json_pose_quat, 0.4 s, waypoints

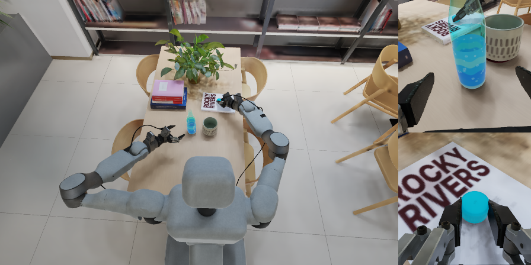R 827 -73 33, 63 53 -57, 64 -77 0, 29. L 517 173 115, 66 -65 -37, -71 -71 -1, 86. Camera -186 9 1271, 51 3 -86, 4 -100 -2
{"right": {"position": [0.827, -0.073, 0.033], "rotation": [0.158, -0.832, -0.303, -0.437], "gripper": 0.029}, "left": {"position": [0.517, 0.173, 0.115], "rotation": [0.212, 0.765, -0.317, 0.519], "gripper": 0.086}}

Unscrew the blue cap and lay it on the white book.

{"right": {"position": [0.827, -0.073, 0.035], "rotation": [0.160, -0.831, -0.310, -0.434], "gripper": 0.052}, "left": {"position": [0.518, 0.172, 0.115], "rotation": [0.213, 0.764, -0.319, 0.519]}}
